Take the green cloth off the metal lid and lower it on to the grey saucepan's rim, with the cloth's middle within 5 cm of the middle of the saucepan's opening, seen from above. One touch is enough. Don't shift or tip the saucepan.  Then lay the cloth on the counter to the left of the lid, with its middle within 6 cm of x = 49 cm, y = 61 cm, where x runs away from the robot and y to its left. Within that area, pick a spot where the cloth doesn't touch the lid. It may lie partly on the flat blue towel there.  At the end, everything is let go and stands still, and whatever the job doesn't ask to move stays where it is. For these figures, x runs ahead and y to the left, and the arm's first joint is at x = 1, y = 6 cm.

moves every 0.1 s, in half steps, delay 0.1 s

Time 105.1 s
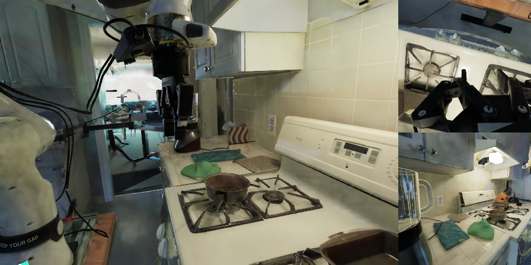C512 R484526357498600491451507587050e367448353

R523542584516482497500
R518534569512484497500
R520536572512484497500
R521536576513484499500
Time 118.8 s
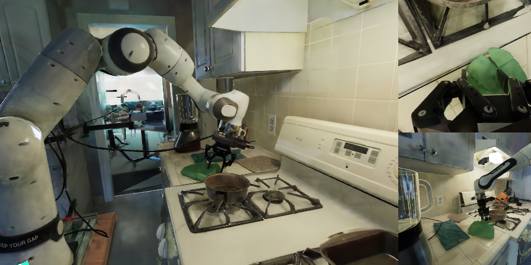C512 R511592468466594503406466508050e447476402

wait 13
R500498500500500500460
R500498500500500500460
R500498500500500500460
R502500499500500500461
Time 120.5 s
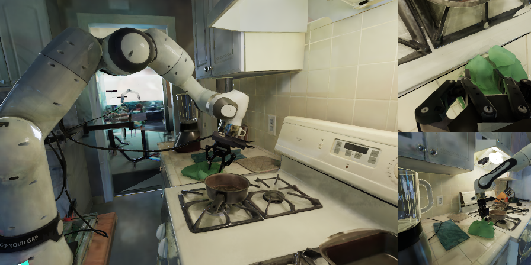C512 R511591469466594503406466508034e447476402

R499502498498500501470
R497504499498498501478
R496506500499498503480
R496506500499498503480
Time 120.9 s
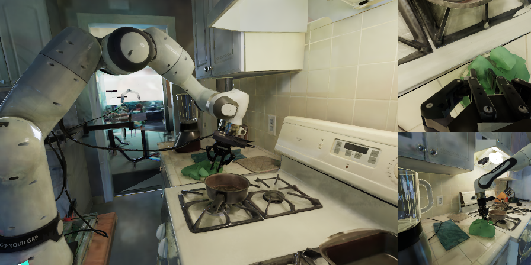C512 R512591469466594504406466508020e447475402

R496506500499500503480
R496506500
R496506500
R496506500
R496506500
R496506500
R496506500
R497506499
R497506499
R497506499
R497506499
R497506499
R497506499
R496494502
R495482502
R494460505512500501490
R493440510526500499490
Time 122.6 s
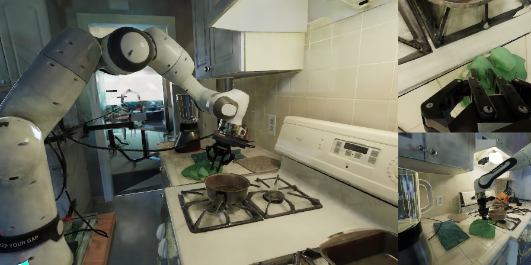C512 R511591469466594504406466508019e447475401

R490416511540500497490
R488398512553502496483
R484388507558502493485
R479384503560502492486
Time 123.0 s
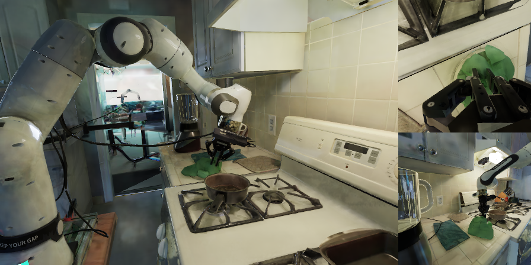C512 R511583471465592519407464501014e445469396

R475380498544518491486
R470376496529534491490
R466374493515548493490
R464370492508554494490
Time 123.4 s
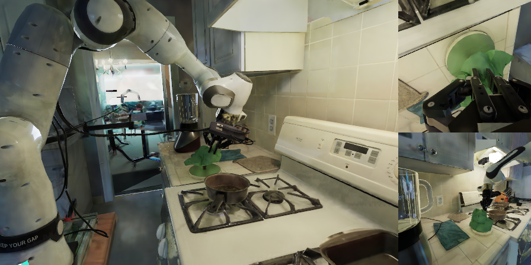C512 R509569472470586541406466501014e437459387

R470374474505560496490
R478378457503564497490
R492398433504564498490
R502414418504562498490
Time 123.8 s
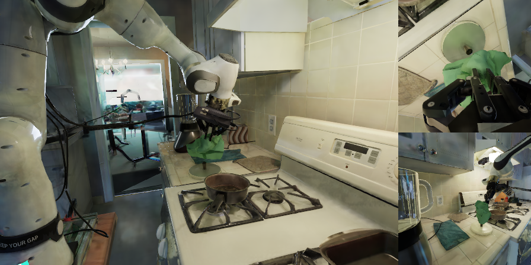C512 R506553469482586548409467525014e424450380

R506438427504550500490
R514454419504550500490
R520460418504552500490
R518468434504544500490
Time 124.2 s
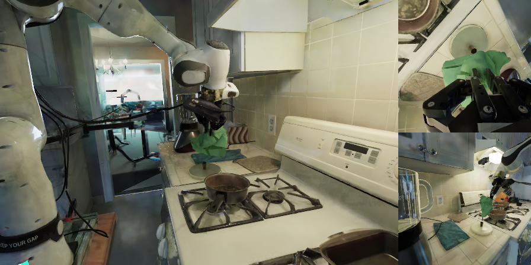C512 R507547458494586550417468545014e413445374

R522468428506546499490
R524468423506550499490
R521470435505542498490
R522472428505542498490
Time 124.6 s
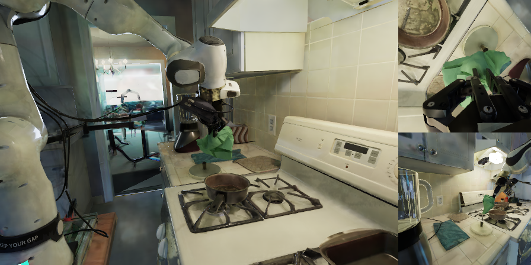C512 R511546448504586550428467561013e408444370

R525472425506544499490
R524472432508540498490
R523472435508530498490
R522472442507520497490
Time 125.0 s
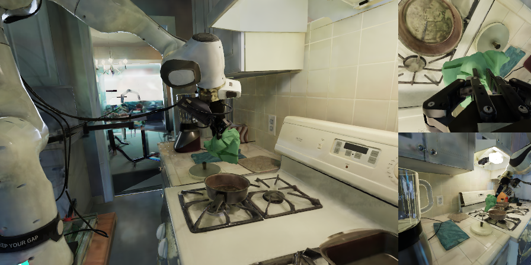C512 R514546437512586549439467572013e404443368

R521472449505512498490
R519472456505510498490
R515474465505506498490
R511474471505502498490
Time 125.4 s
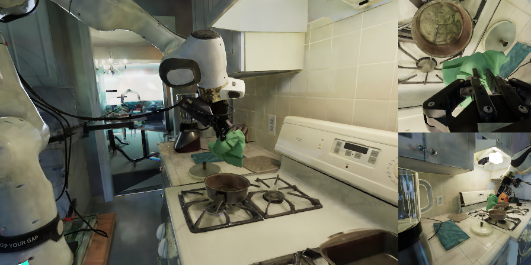C512 R516545430515586549443467575013e403443366

R508476474
R506474475
R504474476
R504474476
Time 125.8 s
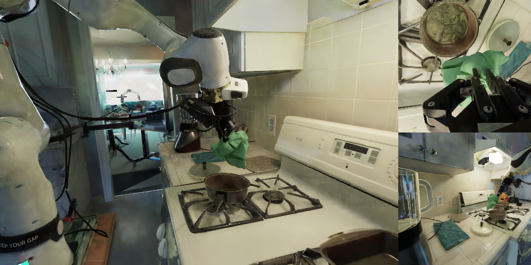C512 R518546427516586549444467576013e403443366

R502474481
R501472488
R499472494
R498472496
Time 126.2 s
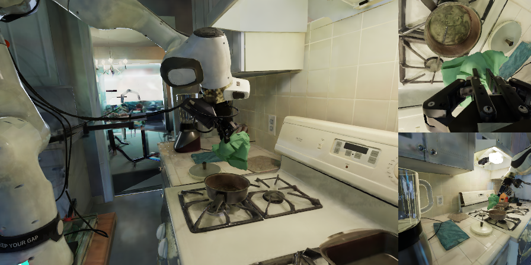C512 R519546424516586549444467576013e403443365

R498472496
R498472496
R501474497
R502480499
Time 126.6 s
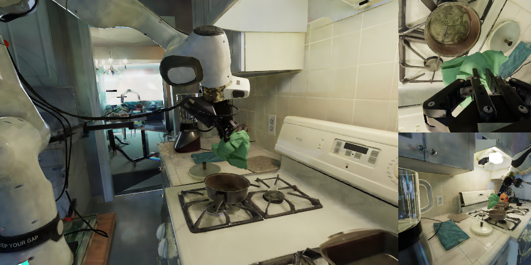C512 R518544424516586549443467575013e402443365

R501490502
R502496504
R502500505
R502502504
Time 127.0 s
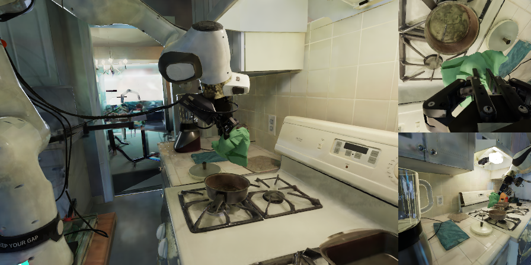C512 R518542423516585550443467575013e401442364

R502502505
R502502504
R502502504
R502502504
R502502504
R502502504
R502502504
R502502504
R502502504
hold
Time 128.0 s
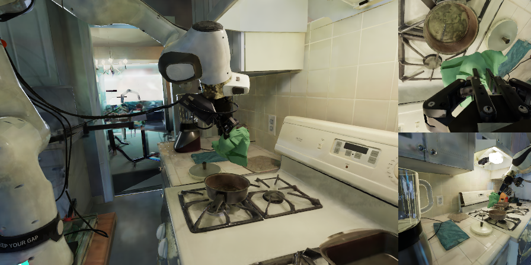C512 R518542424516585551443466575013e401443364

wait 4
R498530490
R494556477
R493566470
R493580461
R497578460
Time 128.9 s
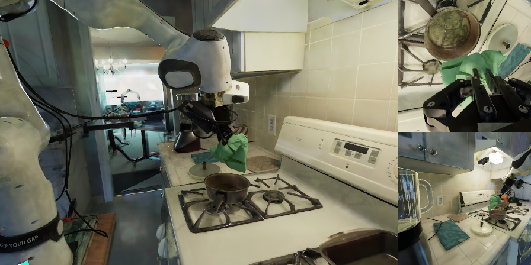C512 R516548422514584552443464574012e403443365

R496574462496504495490
R500552471496504495490
R502544475496504495490
R503536479498502495490
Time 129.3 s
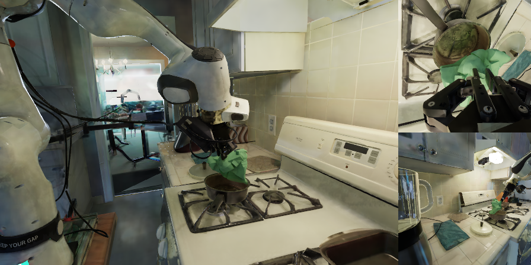C512 R515558417513584552443464574012e406443365

R503534479498502495490
R503532479498504495490
R504530480496504495490
R505526482496504495490
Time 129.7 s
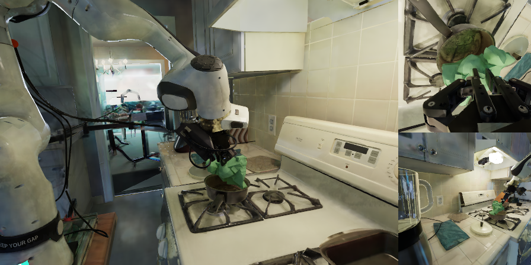C512 R514563415514584552443463574012e408443366

R503524483496502495490
R505522482496502495490
R505522482496502495490
R506518484496504495490
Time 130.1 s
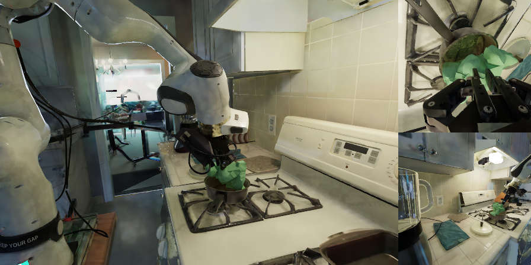C512 R514565414513584553443463573012e410444366

R507514486496504495490
R506508489496504495490
R506506489495504494490
R507504490495502494490
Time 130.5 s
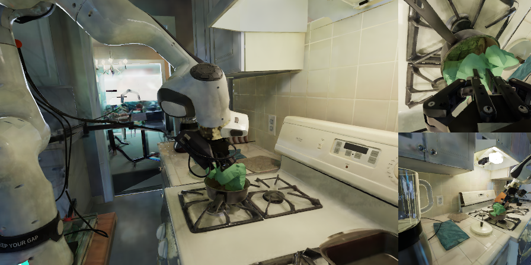C512 R514567414513584552443463574012e410444366

R507504490496502495490
R505504491496502495490
R505504491496504495490
R505504491496504495490
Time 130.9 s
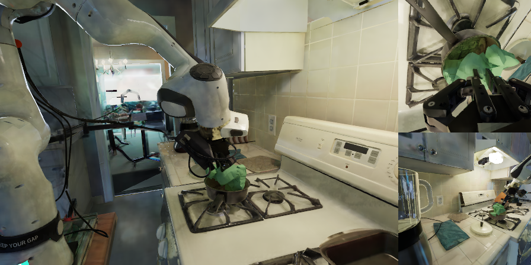C512 R514567414514584552443464574012e410444366

R505504491496504495490
R505504491496502495490
R505504491496502495490
R503504492
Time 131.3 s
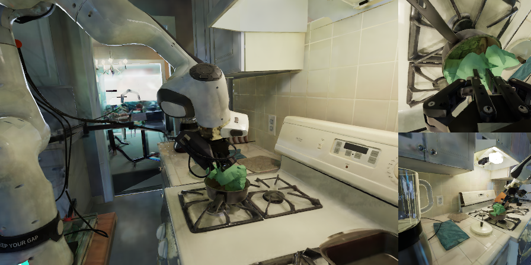C512 R514567413514584552443464574012e410444366

R504502494
R504502494
R504502494
R504502494
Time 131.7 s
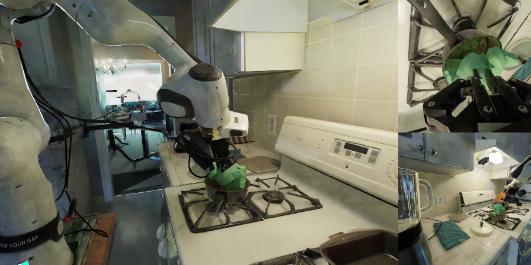C512 R514567413515584552443464574012e410444366

R504502494
R502502495
hold
hold
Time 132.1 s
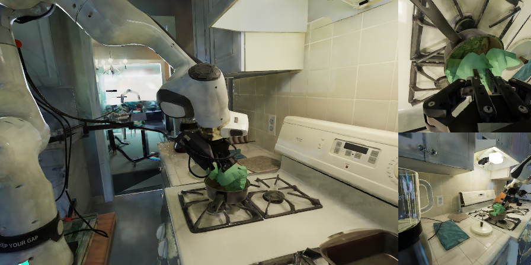C512 R514567413516585551443466575012e410444366

hold
hold
hold
hold
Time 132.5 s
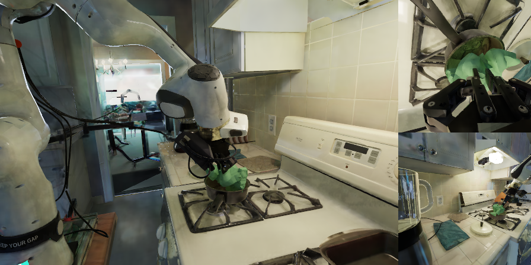C512 R514568412516585551443466575012e410444366

hold
hold
hold
hold
hold
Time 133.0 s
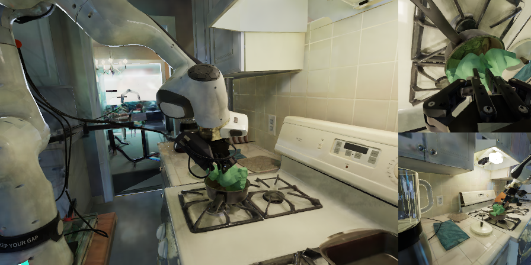C512 R514568412516585551443466575012e410444366

hold
hold
hold
hold
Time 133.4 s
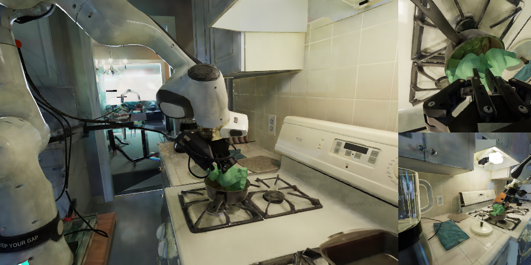C512 R514568412516585551443466575012e410444366

hold
hold
hold
hold
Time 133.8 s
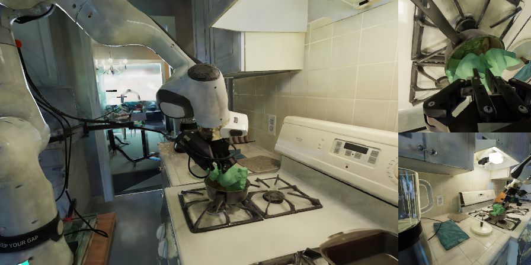C512 R514568412516585551443466575012e410444366

hold
hold
hold
hold
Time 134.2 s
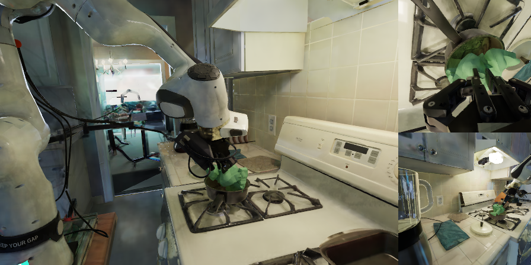C512 R514567412516585551443466575012e410444366

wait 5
R502466505
R503432512
R502392528
R498364545
R488384569
